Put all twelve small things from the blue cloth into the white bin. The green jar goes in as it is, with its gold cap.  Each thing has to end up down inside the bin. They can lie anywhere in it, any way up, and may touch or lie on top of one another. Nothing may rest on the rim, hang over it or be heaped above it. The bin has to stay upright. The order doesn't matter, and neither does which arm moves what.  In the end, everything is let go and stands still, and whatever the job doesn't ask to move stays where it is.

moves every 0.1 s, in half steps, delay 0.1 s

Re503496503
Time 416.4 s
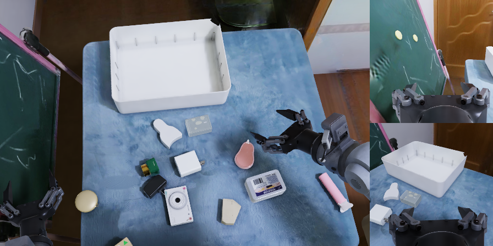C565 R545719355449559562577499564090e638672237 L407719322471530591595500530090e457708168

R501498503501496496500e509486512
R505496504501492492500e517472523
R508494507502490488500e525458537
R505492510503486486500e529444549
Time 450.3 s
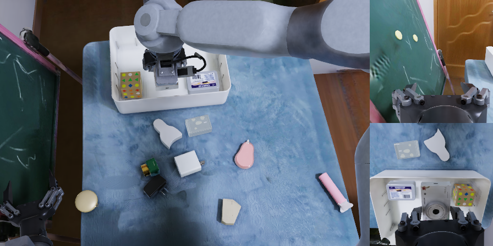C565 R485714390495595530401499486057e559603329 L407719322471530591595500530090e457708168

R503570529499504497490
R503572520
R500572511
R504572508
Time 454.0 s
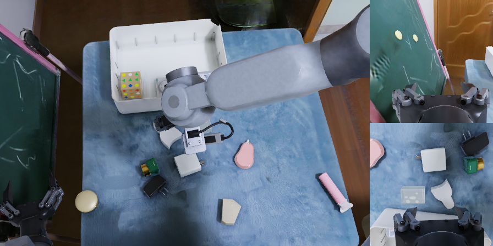C565 R494728354491595530404500471080e572602329 L407719322471530591595500530090e457708168

R524534434498492499500
R516524455
R511520464498496499500
R511520468
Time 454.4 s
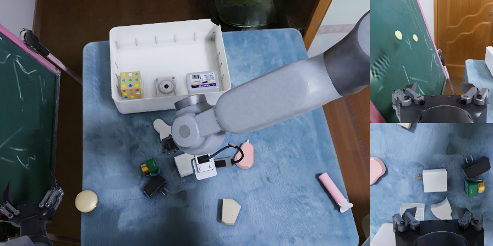C565 R497733345489595529405499468080e573604329 L407719322471530591595500530090e457708168

R514522467498496499500
R511522474
R509520482e489504502
R508520484501498498500e489502502
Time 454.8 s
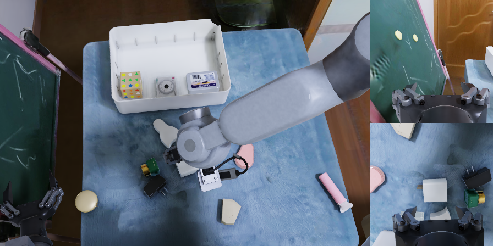C565 R499737340489595529406499466080e573605329 L407719322471530591595500530090e457708168

R505516487
R504514489
R506514489
R506514489500498500500
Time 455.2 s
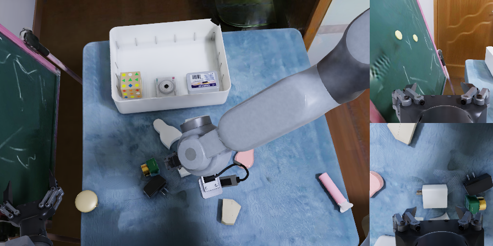C565 R499740338489595529406500465080e571606330 L407719322471530591595500530090e457708168

R506514489
R505508493
R503504497
hold
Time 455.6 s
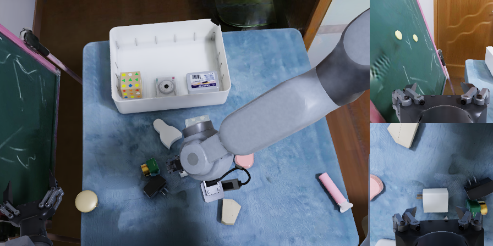C565 R500741337489595529406500465080e570607330 L407719322471530591595500530090e457708168

hold
R499516502500498500500
R498530506
R499538510498498499500
R497538514
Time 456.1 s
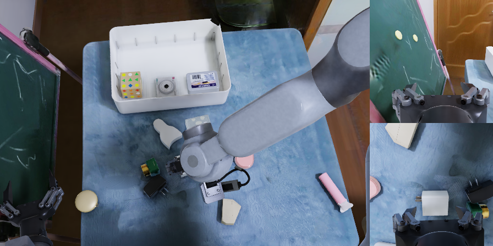C565 R499746337488595528407499463080e569610331 L407719322471530591595500530090e457708168

R497530514501500498491
R499522508501500498491
R498508506500500500460
R501502504500500500460
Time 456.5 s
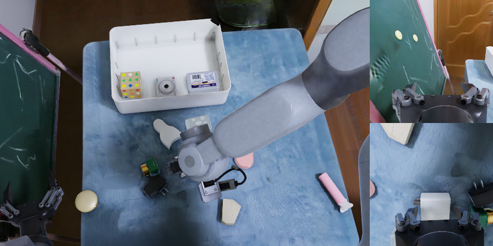C565 R499750339488595528407499463063e567613332 L407719322471530591595500530090e457708168

R501500504500500500460
R501500504500500500460
R501488503500500500460
R501478503502500501460
